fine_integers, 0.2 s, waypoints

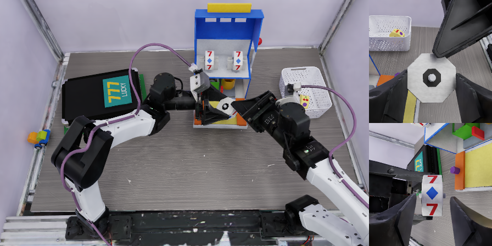R 291 -136 245, 87 42 -27, 0 -53 -85, 45. L 301 -94 237, 1 -100 0, -100 -1 6, 60. Camera -168 15 970, 49 1 -87, -1 -100 -2
29113,-13646,24495,-19033,6113,-11012,4493,30139,-9446,23738,12410,-11563,11700,6016

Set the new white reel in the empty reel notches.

28975,-13479,24445,-19057,5895,-11153,4508,30139,-9446,23739,12410,-11564,11701,4990
